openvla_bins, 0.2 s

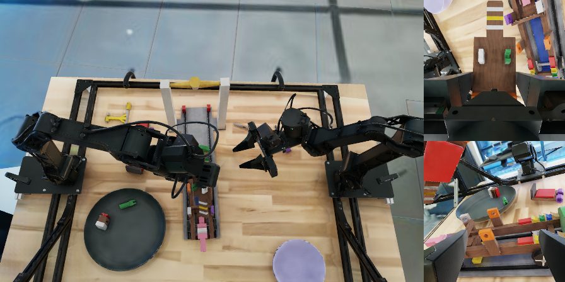R 83 49 939, -93 36 2, -25 -69 68, 61. L -31 97 822, 52 31 79, -81 -10 58, 59. Camera 1037, 2 -40 -92

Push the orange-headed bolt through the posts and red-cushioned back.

133 125 134 131 132 131 191 128 130 129 114 119 130 55
